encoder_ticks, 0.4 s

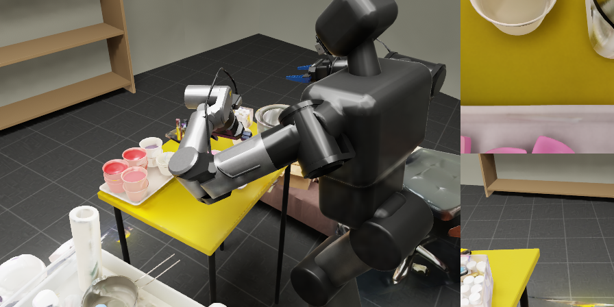R joints -10 -13 -42 -135 123 -77 65, 441 -312 210, 93 26 -26, 26 -96 -3, 101. L joints -48 49 -30 -112 -107 -76 -81, 404 54 92, 24 -52 -82, -91 -42 0, 101. Camera -439 876 843, 59 -58 -56, -70 -72 0
1933,1903,1568,513,3449,1175,2790,101,1499,2602,1704,769,827,1180,1128,101

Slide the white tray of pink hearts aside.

1933,1903,1568,513,3449,1175,2790,101,1496,2580,1683,791,801,1193,1131,92
